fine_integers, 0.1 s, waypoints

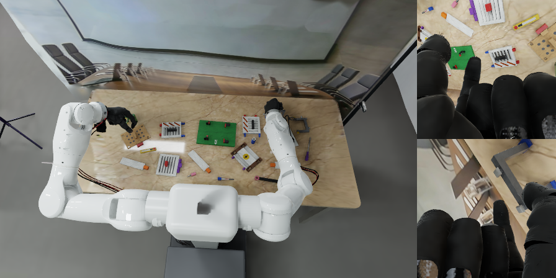R 657 -363 122, 25 -22 -94, -97 -3 -25, 30, tips 5 -127 190, 9 -166 190, -3 -130 114, 11 -124 105, 25 -127 96. L 371 338 362, -42 -63 -65, 83 2 -56, 30, tips -19 136 202, -15 166 189, -25 138 99, -4 131 97, 12 130 94. Camera -166 -34 1308, 47 3 -88, 5 -100 -1
65666,-36290,12181,-21719,21784,-5298,2964,453,-12715,18954,887,-16611,18963,-336,-13031,11407,1110,-12391,10523,2491,-12650,9636,37118,33783,36151,17429,21955,-12765,3006,-1888,13603,20234,-1539,16579,18910,-2466,13818,9879,-383,13050,9736,1169,12957,9367

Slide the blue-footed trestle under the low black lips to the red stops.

67836,-35588,11381,-21482,21923,-5989,2875,450,-12707,18959,887,-16611,18963,-337,-13031,11406,1110,-12392,10523,2490,-12650,9636,37124,33807,36102,17450,21995,-12715,2843,-1895,13590,20240,-1542,16584,18912,-2466,13818,9879,-383,13050,9736,1169,12957,9367
